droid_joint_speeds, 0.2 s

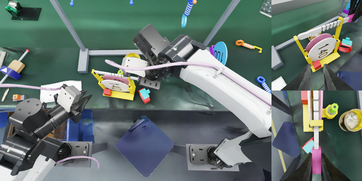R joints 44 102 93 -63 -9 -35, 266 -12 183, 9 32 -94, 98 -17 4, 12. L joints -18 22 21 -26 19 10, 202 191 188, 71 -56 -43, -62 -78 -1, 20. Camera 55 3 715, 30 2 -95, 2 -100 -2

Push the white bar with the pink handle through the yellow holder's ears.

[0.00, 0.00, 0.00, -0.01, 0.00, 0.00, 1.00, 0.00, 0.00, 0.00, 0.00, 0.00, 0.00, 0.78]
